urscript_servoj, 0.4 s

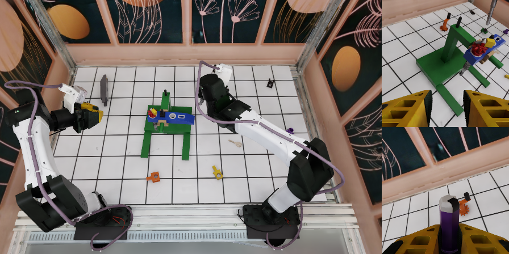R joints 40 90 72 -10 35 36, 413 -86 274, 92 2 -39, -11 -95 -30, 15. L joints 28 74 72 -70 60 53, 281 290 283, 54 -70 -47, -68 -69 25, 28. Camera -167 -5 967, 49 -1 -87, -1 -100 1
servoj([0.7051, 1.5728, 1.2589, -0.1748, 0.6052, 0.6212]) # right
rq_move(215) # right
servoj([0.4877, 1.2877, 1.2481, -1.2153, 1.0542, 0.9266]) # left
rq_move(177) # left

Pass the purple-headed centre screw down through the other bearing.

servoj([0.7960, 1.5118, 1.2088, -0.0259, 0.7153, 0.5057]) # right
rq_move(255) # right
rq_move(175) # left
